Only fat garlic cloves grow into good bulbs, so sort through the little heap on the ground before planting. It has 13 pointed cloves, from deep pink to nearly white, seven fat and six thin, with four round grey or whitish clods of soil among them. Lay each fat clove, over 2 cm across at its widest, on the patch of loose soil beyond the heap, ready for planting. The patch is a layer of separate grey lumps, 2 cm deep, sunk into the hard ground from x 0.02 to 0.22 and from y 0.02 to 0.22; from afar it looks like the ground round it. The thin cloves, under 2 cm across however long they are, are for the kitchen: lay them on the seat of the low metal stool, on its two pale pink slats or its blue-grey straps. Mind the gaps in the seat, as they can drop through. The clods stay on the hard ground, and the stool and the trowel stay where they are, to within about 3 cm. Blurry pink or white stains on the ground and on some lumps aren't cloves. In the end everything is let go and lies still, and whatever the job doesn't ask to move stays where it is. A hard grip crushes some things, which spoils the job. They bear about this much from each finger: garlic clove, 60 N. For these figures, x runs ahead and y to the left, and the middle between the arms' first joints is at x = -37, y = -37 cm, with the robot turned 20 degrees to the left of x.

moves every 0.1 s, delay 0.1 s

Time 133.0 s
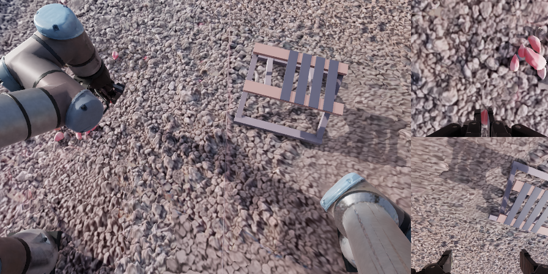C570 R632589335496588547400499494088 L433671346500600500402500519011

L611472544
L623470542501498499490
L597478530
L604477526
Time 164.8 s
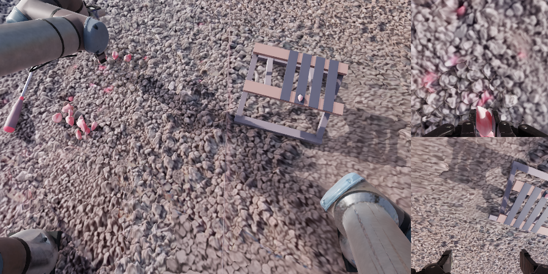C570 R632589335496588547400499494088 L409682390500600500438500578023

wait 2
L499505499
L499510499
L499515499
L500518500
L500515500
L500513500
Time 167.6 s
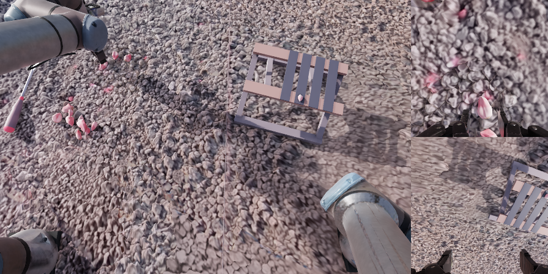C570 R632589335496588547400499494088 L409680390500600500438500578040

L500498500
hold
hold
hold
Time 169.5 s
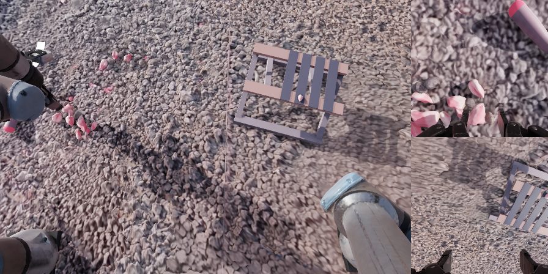C570 R632589335496588547400499494088 L380677338500600500431500573040

L491503483
L495501492
L498501496
L499500498
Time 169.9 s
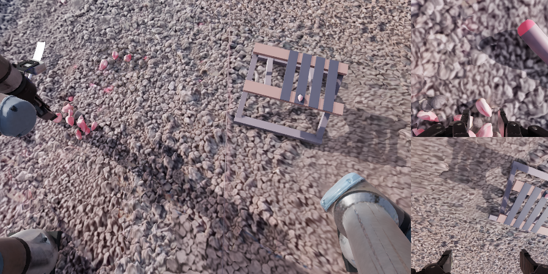C570 R632589335496588547400499494088 L379678334500600500431500572040

hold
hold
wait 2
L499501500500493500494
L499503500500487500494
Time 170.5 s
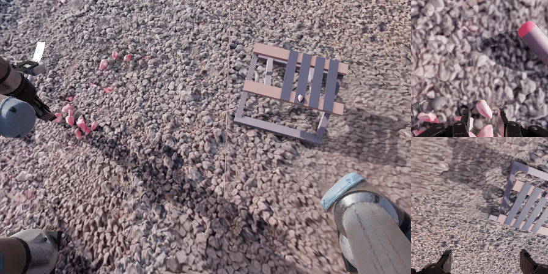C570 R632589335496588547400499494088 L378678333500600500431500572040

L498504500500481500494
L498505499500477500490
L498506498500475500500
L498506498500474500500
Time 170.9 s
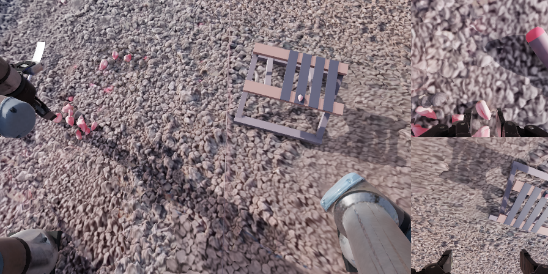C570 R632589335496588547400499494088 L378678333500600500420500560034

L499510499500480500500
L500513499500487500500
L500516500500492500500
L500518500499496500500
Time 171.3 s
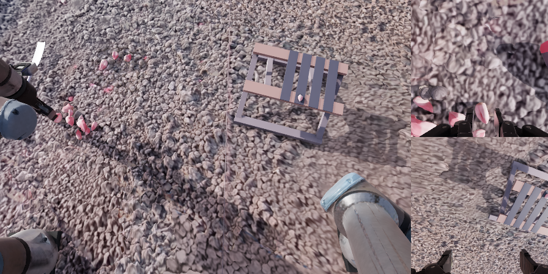C570 R632589335496588547400499494088 L378681333500600500412500547030

L500518500
L500519499
L500517499
L500515499
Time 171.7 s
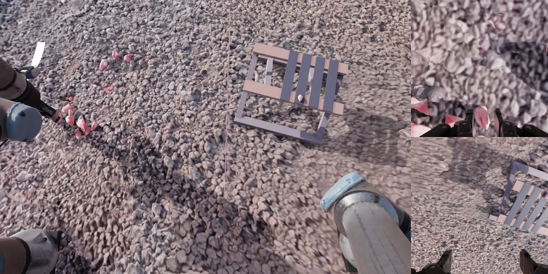C570 R632589335496588547400499494088 L378685333500600500411500546030

L500512500
L500509500
L500507500
L501505500
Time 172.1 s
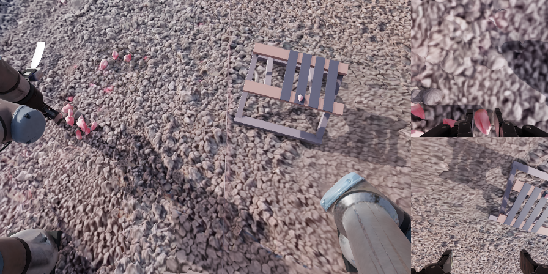C570 R632589335496588547400499494088 L377687333500600500411500546030

L501504500500500500470
L501503500500500500470
L501502499500500500470
hold
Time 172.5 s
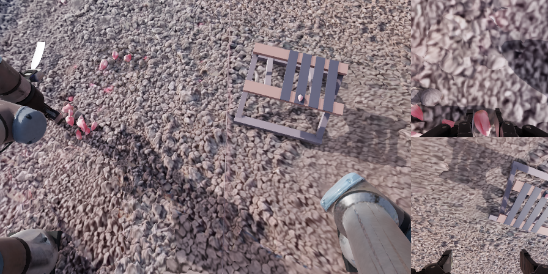C570 R632589335496588547400499494088 L378688333500600500411500546021

L500501499500500500480
L500501500500500500480
L500501500500500500480
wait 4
L500498499
L500495499
L500490499
L500485500
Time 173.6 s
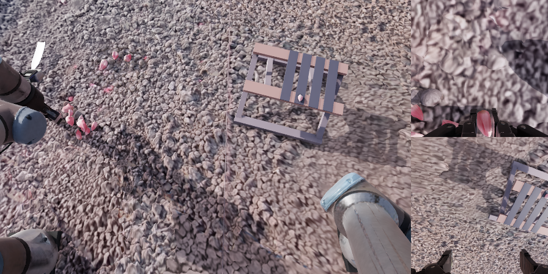C570 R632589335496588547400499494088 L377688333500600500411500546021

L501482501
L501479502
L501479501
L501478501
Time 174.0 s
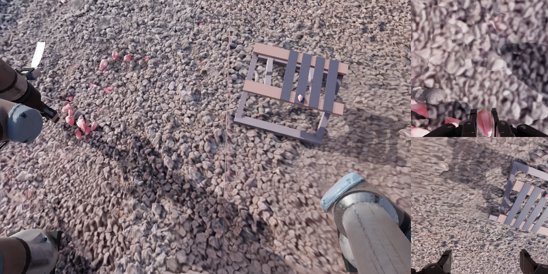C570 R632589335496588547400499494088 L377684333500600500411500546021

L501478501
L501478501
L501483501
L501488501
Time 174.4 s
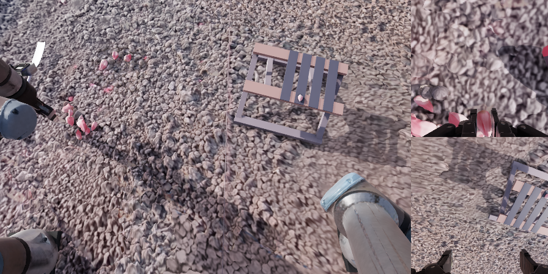C570 R632589335496588547400499494088 L377679333500600500411500546021

L501493501
L501496501
L500498501
hold
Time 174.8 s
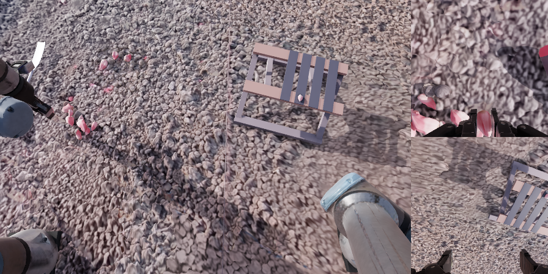C570 R632589335496588547400499494088 L378677333500600500411500546021

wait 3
L504500507
L515499525
L533498550
L554499577
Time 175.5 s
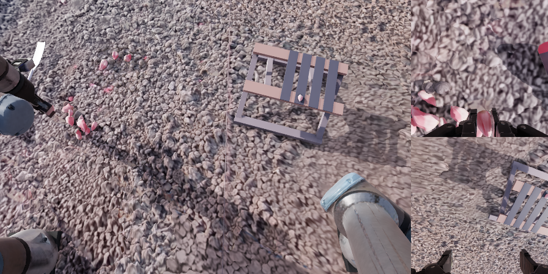C570 R632589335496588547400499494088 L381676339500600500411500545021

L574503599
L563504582
L574510588500499500490
L581516588
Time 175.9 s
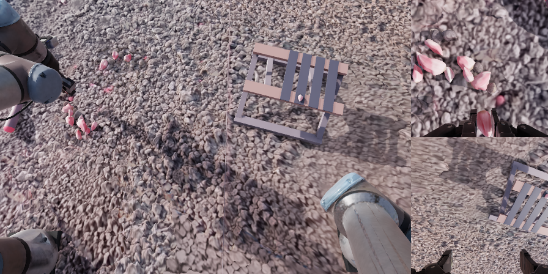C570 R632589335496588547400499494088 L394677358500600500411500545021

L588521589
L586524581
L571522562
L549517541
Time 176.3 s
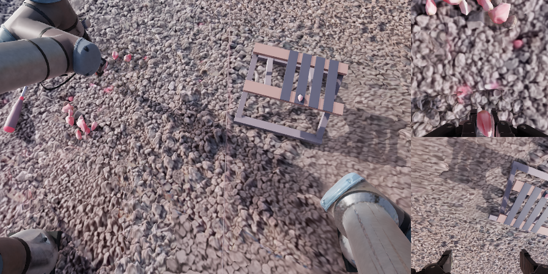C570 R632589335496588547400499494088 L414681379500600501411500545021

L529511523
L515507511
L508504505
L504502502
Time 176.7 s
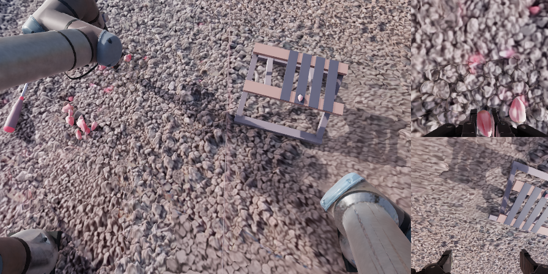C570 R632589335496588547400499494088 L421684385500600501411500545021

L502502500
hold
hold
hold
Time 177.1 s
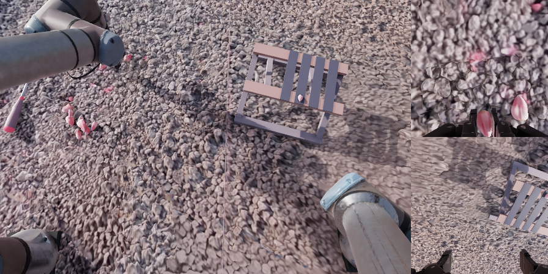C570 R632589335496588547400499494088 L422684385500600500411500545021

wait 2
L499505499
L499510500
L500514500
L500517500
L500514500
L500512500
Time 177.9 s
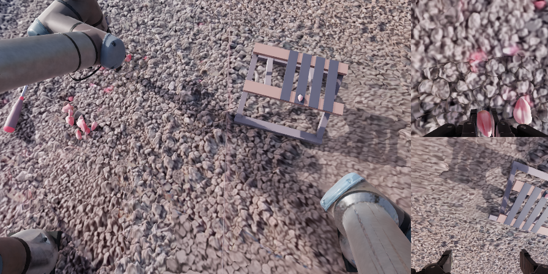C570 R632589335496588547400499494088 L422687385500600500411500545021

L500510500
L500508500
L500506500
L500504500500499500514
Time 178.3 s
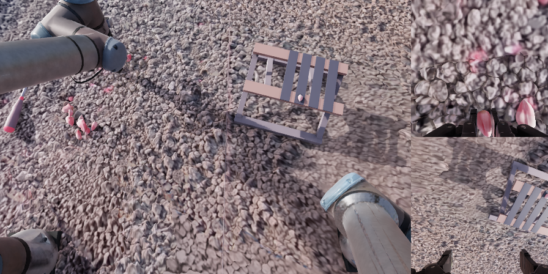C570 R632589335496588547400499494088 L422689385500600500411500545021

L500502500500499500511
L500500500500499500511
L500498500500500500511
L500493500500500500511
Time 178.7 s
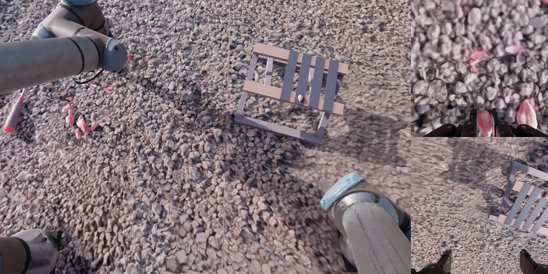C570 R632589335496588547400499494088 L422690385500600500410500544033

L500488500
L500483500
L500478501
L500477502
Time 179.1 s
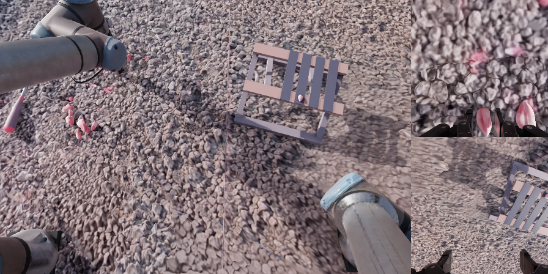C570 R632589335496588547400499494088 L421687384500600500410500544031

L500476502
L500481502
L500485501
L500490501
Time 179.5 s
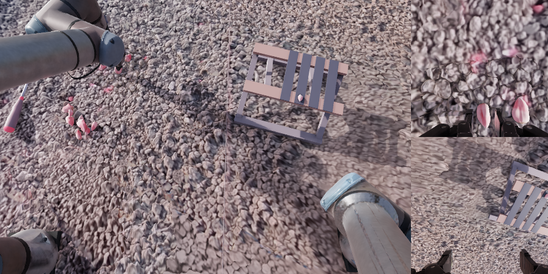C570 R632589335496588547400499494088 L421684384500600500410500544031

L500493501
L500495501
L500496502
L500496502
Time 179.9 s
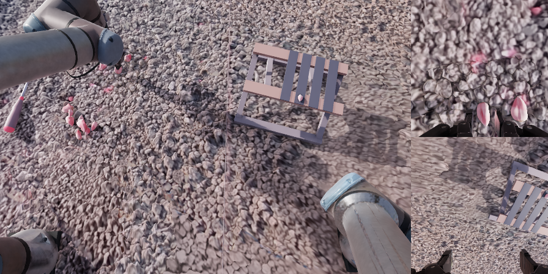C570 R632589335496588547400499494088 L421683384500600500410500544031

L500497501
hold
hold
hold
